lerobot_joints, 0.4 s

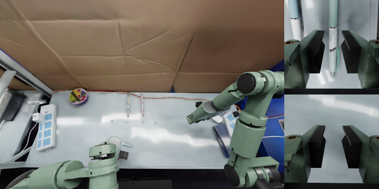R joints 142 -89 -73 -86 -3 136 -9, 488 -309 84, 0 0 -100, 17 -99 0, 20. L joints 36 109 -43 -84 -36 123 21, 356 63 35, 2 8 -100, -97 23 0, 20. Camera 332 -40 654, 47 -3 -88, -2 -100 2
{"right_j1.pos": 142.4, "right_j2.pos": -89.0, "right_j3.pos": -73.2, "right_j4.pos": -85.7, "right_j5.pos": -2.5, "right_j6.pos": 136.4, "right_j7.pos": -8.5, "right_grip.pos": 27, "left_j1.pos": 35.9, "left_j2.pos": 109.4, "left_j3.pos": -43.1, "left_j4.pos": -83.8, "left_j5.pos": -35.9, "left_j6.pos": 122.7, "left_j7.pos": 21.4, "left_grip.pos": 27}

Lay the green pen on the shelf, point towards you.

{"right_j1.pos": 142.4, "right_j2.pos": -89.0, "right_j3.pos": -73.2, "right_j4.pos": -85.7, "right_j5.pos": -2.5, "right_j6.pos": 136.4, "right_j7.pos": -8.5, "right_grip.pos": 29, "left_j1.pos": 34.8, "left_j2.pos": 106.7, "left_j3.pos": -39.3, "left_j4.pos": -85.2, "left_j5.pos": -40.4, "left_j6.pos": 120.0, "left_j7.pos": 18.0, "left_grip.pos": 27}
